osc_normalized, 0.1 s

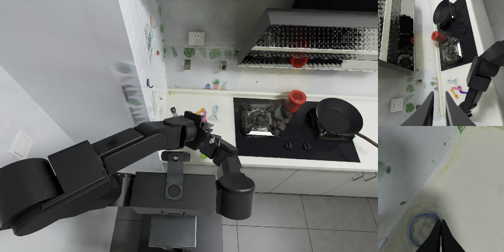R 565 72 50, 61 38 -70, 52 -85 -1, 1. L 173 -101 661, 49 -67 -56, -69 9 -72, 13. Camera -185 -45 1271, 51 1 -86, 5 -100 1

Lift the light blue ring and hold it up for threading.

[0.020, -0.025, 0.088, 0.064, -0.062, 0.046, 1.00, 0.000, 0.000, 0.000, 0.000, 0.000, 0.000, 0.72]
